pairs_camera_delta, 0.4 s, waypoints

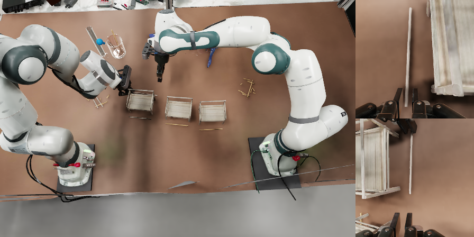R -96 -215 1173, -13 70 70, 9 -70 71, 11. L -268 -157 1257, 42 36 83, -12 93 -34, 16. Camera 1145, 0 -34 -94

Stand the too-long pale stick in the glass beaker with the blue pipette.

R: position x=+75 y=-7 z=+6 rotation rx=+3.3 ry=-5.3 rz=-7.4 grip=-1 | L: position x=+3 y=-1 z=+0 rotation rx=+0.0 ry=+0.6 rz=+1.1 grip=-16
